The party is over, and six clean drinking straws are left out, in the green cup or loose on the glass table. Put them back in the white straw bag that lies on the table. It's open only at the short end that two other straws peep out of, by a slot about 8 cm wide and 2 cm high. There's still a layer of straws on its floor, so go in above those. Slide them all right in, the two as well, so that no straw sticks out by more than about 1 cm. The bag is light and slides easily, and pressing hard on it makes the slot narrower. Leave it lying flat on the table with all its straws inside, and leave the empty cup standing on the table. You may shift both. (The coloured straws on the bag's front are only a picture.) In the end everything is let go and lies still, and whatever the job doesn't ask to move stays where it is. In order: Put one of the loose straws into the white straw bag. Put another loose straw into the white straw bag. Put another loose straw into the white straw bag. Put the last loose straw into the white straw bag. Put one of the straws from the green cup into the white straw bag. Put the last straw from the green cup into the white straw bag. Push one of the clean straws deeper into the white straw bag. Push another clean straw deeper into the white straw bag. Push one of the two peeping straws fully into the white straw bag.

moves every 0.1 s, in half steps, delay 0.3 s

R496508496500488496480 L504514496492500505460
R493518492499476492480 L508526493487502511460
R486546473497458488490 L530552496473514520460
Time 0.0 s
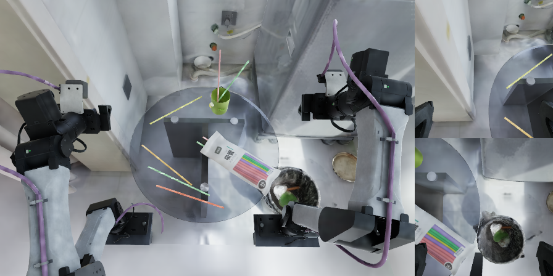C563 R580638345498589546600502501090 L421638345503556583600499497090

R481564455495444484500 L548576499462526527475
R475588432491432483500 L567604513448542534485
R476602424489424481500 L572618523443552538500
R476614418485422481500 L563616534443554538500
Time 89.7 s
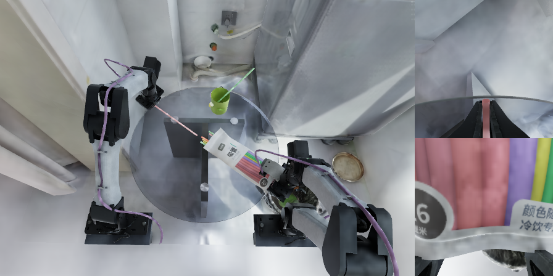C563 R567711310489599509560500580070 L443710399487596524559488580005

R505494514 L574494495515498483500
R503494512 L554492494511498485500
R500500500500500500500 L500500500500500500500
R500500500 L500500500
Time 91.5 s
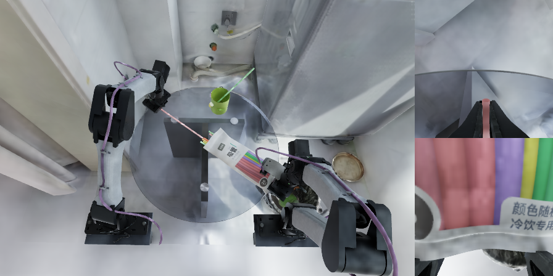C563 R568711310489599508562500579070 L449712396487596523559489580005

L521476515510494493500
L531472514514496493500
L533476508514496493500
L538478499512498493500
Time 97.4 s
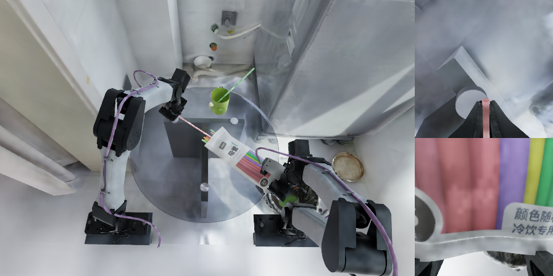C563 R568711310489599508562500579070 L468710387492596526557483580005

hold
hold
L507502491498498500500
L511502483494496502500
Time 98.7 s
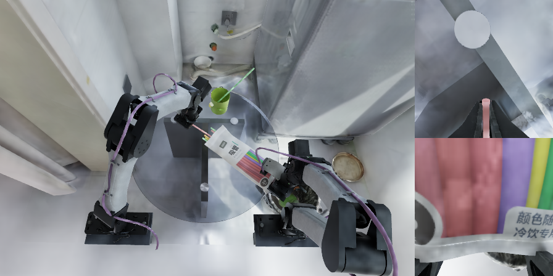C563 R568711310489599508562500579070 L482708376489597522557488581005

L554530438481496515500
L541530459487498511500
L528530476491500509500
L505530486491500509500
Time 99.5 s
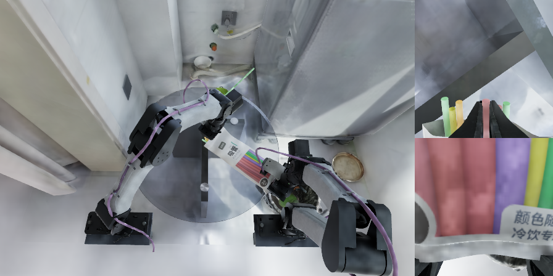C563 R568711310489599508562500579070 L505707363486598516558495581004

L485528493491500511500
L486526495493500509500
L488520495494500506500
L492508497
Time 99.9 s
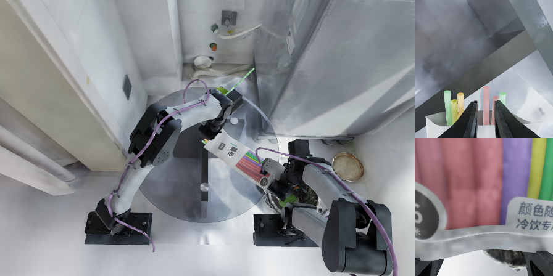C563 R568711310489599508562500579070 L505708362486598515557495582014

L478486506500504506500
L463468515501508508500
L460444531509522519512
L463420547520536529512
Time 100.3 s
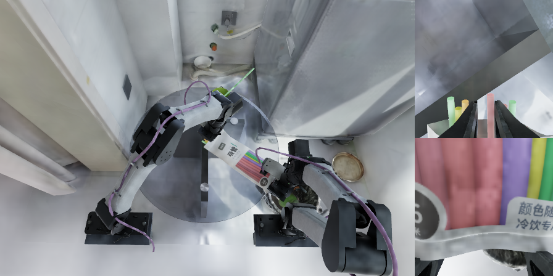C563 R568711310489599508562500579070 L504711361483598512557500582014

L504390562539560537507
L539372565549578545500
L573362563557588546500
L590364558559592546500
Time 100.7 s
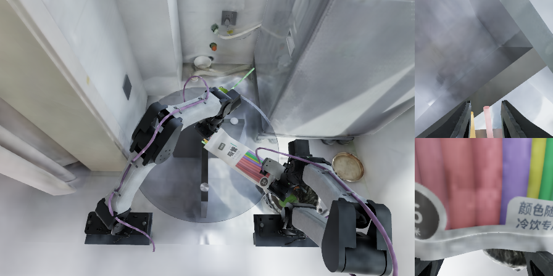C563 R568711310489599508562500579070 L499706365476596516565503576025

L591366560561590546500
L595358569565586543500
L601336571569586539500
L603316567573584535500
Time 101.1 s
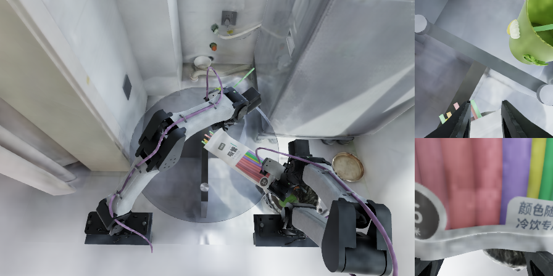C563 R568711310489599508562500579070 L511691371473583549590504543025

L600302555573584533500
L600298545575584533500
L589312538571582533500
L580328530566578531500
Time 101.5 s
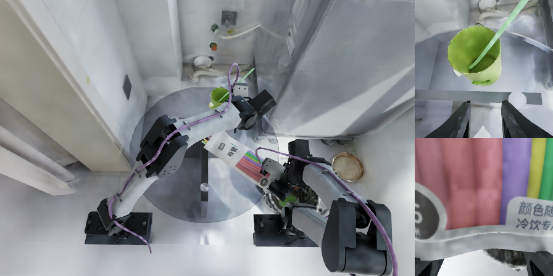C563 R568711310489599508562500579070 L525679378486564575598520501025

L565370541550560522500
L550404555535544512500
L528432554524522498500
L510454557515504491500
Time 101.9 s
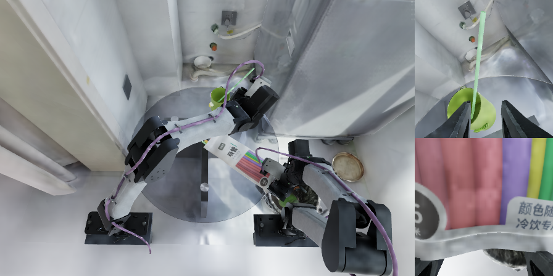C563 R568711310489599508562500579070 L536664382509545589585543469025

L507470540511500489500
L512476523509500489500
L511472511509502489500
L511466509509502489500
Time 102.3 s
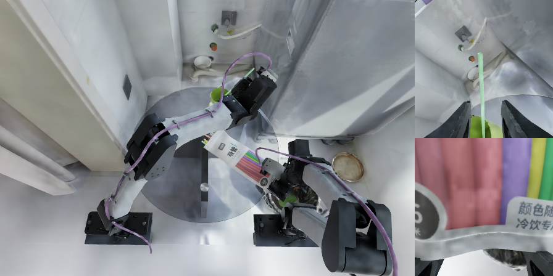C563 R568711310489599508562500579070 L539658388517540590578550463025

L511464509511502489500
L511466509511502489500
L511466509509502487500
L509470509509502489500
L505476508505500492500
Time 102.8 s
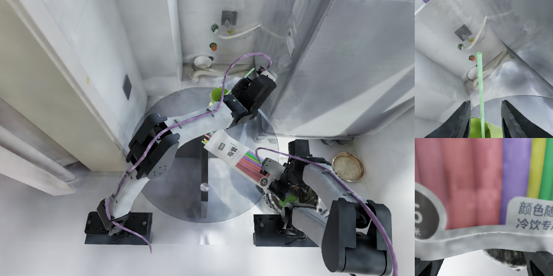C563 R568711310489599508562500579070 L539659390517540590578550463025

L502482506504500494500
L498488504
L498496502
hold
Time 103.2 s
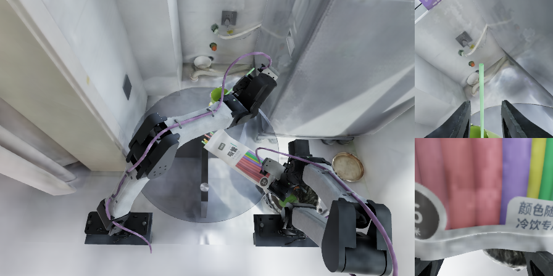C563 R568711310489599508562500579070 L541656391519536591580548464025

hold
hold
L501506510500502504500
L503512520500504506500
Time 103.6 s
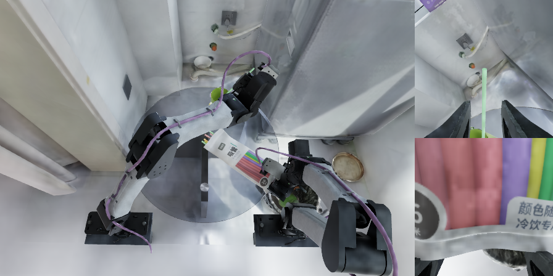C563 R568711310489599508562500579070 L541655391520535591581547464025

L507524544499504508500
L510540561499502508500
L511552563497502508500
L508560554495500510500
L507546536495500508500
L508530522496500506500
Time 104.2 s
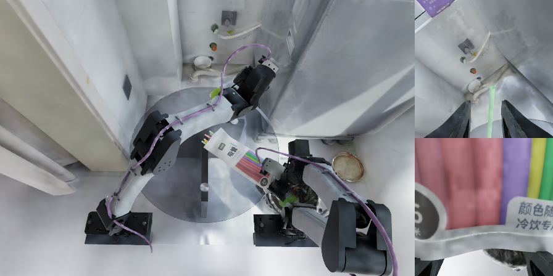C563 R568711310489599508562500579070 L542654399520533592581547465025

L507524508496502506500
L504522502496502506500
L502528500494502506500
L500530500494500506500
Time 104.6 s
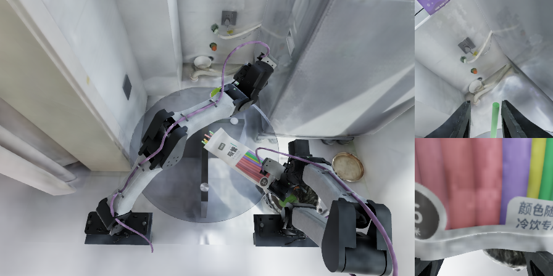C563 R568711310489599508562500579070 L543658405519533592581548466025

L500528500494500506500
L500528500494500506500
L500526500494500506500
L498520500
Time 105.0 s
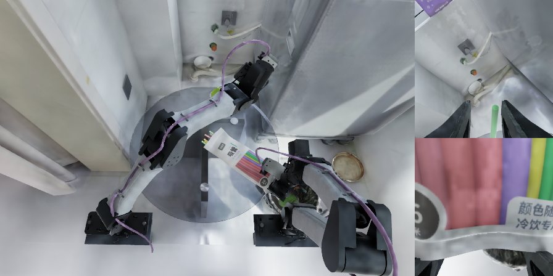C563 R568711310489599508562500579070 L543657405520533592581548466025

L500510500
hold
L500496500
hold
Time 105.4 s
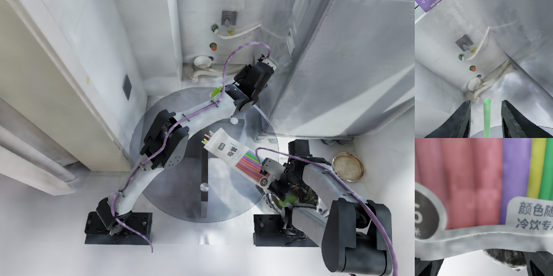C563 R568711310489599508562500579070 L543661405519536591579549464025

hold
hold
L500498500502500498485
L500498500502500498485
L500498500502500498492
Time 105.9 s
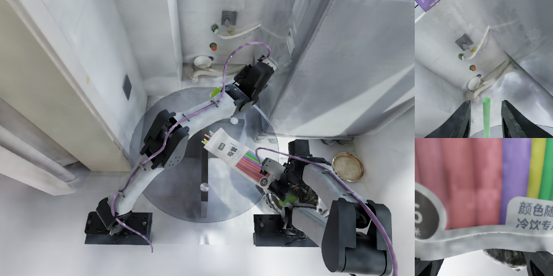C563 R568711310489599508562500579070 L543661405519536591579549464025

hold
hold
hold
L498496500500500500494
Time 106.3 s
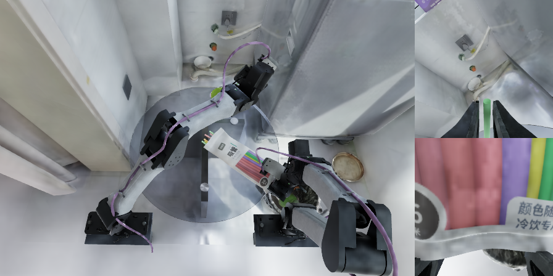C563 R568711310489599508562500579070 L543661406519535592580549464011

L498494500500500500494
L500494500
L498492500
L500492500
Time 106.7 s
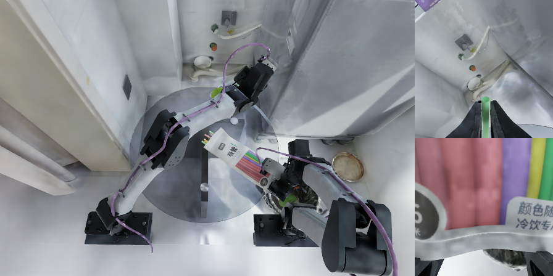C563 R568711310489599508562500579070 L543662406519535592579549464007

L502480498502502498500
L506468496
L513420489515506487500
L521372482524508476500
L513322457539514463500
L499282434551520452500
L479276407555524450500
L470276396556526448500
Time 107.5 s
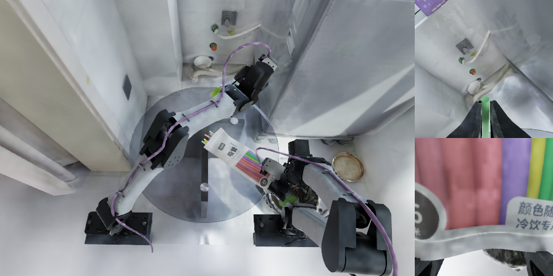C563 R568711310489599508562500579070 L544658406521531592580548465006

L456328395547524454500
L447376402535522463500
L437454434502506474500
L429508467474494480500
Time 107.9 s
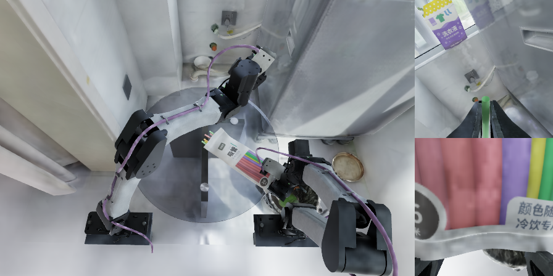C563 R568711310489599508562500579070 L538633394533507594586540467006

L406534501448474478500
L379558521428458477500
L364550534422450476500
L364528532426448471500
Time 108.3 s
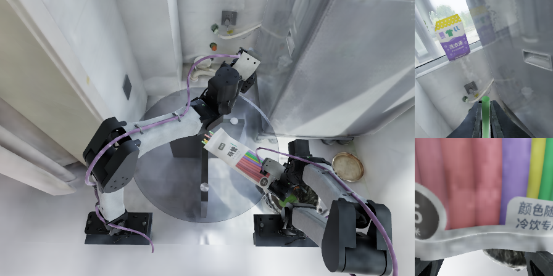C563 R568711310489599508562500579070 L529625385537499593588532465006

L373512521431450467500
L381518515433450465500
L389550516433450461500
L395590520431450457500
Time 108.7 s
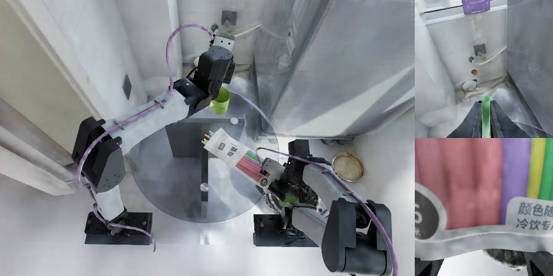C563 R568711310489599508562500579070 L509629392517529594598508480006

L409640517431456461500
L420660510435460461500
L428668497435464463500
L429668491437464464500
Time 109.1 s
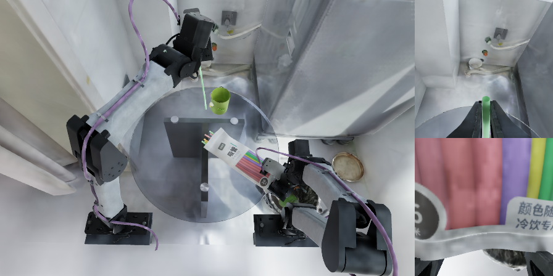C563 R568711310489599508562500579070 L490627399503549587598482506006

L425676487433464467500
L423682486432464469500
L422682482430464469500
L422678478430464469500
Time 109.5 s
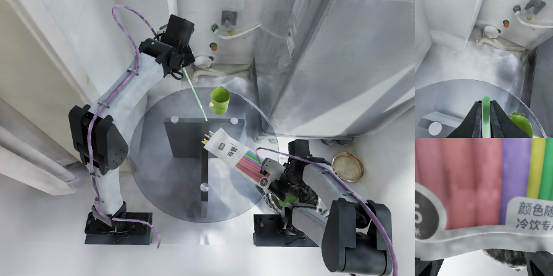C563 R568711310489599508562500579070 L476648402499571570590470532006

L422672478432464469500
L423660484434464469500
L434634501450470474500
L443616512464474479500
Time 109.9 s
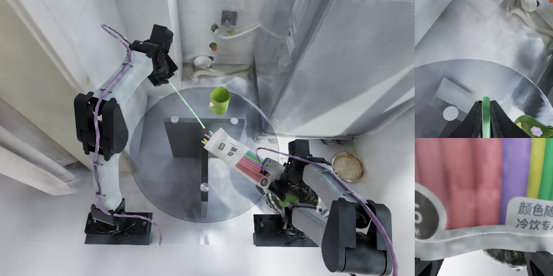C563 R568711310489599508562500579070 L460674403500590545576471558006

L468600506479484487500
L488592505490492495500
L504576496492496499500
L507572485490498501500
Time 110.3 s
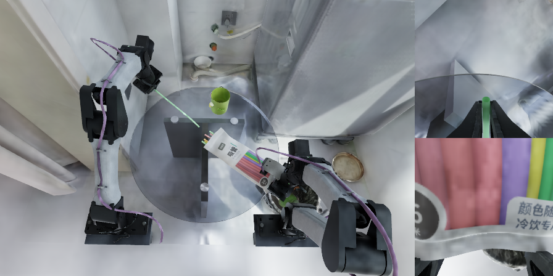C563 R568711310489599508562500579070 L447693406505596526563477575006

L506566475486498501500
L506560468482498501500
L506548471484498501500
L502542474484498503500
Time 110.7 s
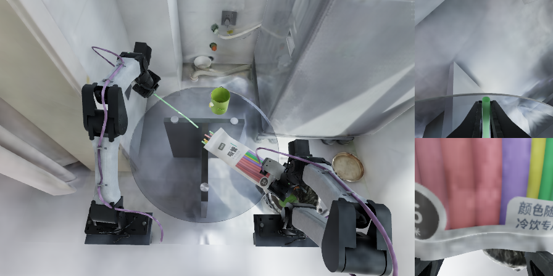C563 R568711310489599508562500579070 L445703408506597525559476577006

L502540474486500503500
L502540474486500503500
L502538474486500503500
L500536476486498505500
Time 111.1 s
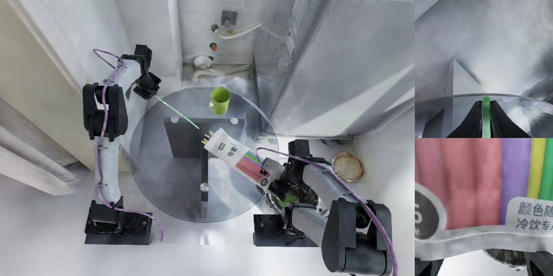C563 R568711310489599508562500579070 L445705407508597524559476577006

L498534478486498505500
L499528480488500505500
L499516484492500505500
L499502492
